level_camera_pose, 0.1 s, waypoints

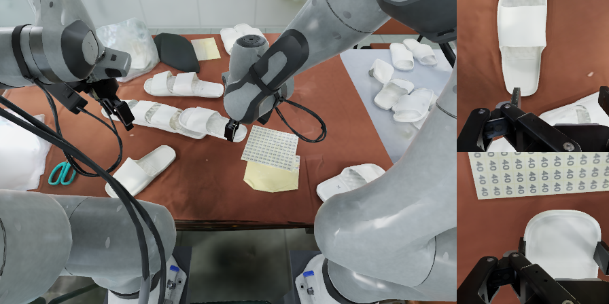R 7 661 562, -11 99 3, -39 -1 -92, 71. L -313 519 486, 0 100 0, -75 -1 66, 87. Camera 710, -2 81 59, 100 2 0
R502665390489599503461499408071 L422630372500600500425499566087

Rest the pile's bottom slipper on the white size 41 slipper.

R500670391489599504461499408032 L422630372500600500425499566088
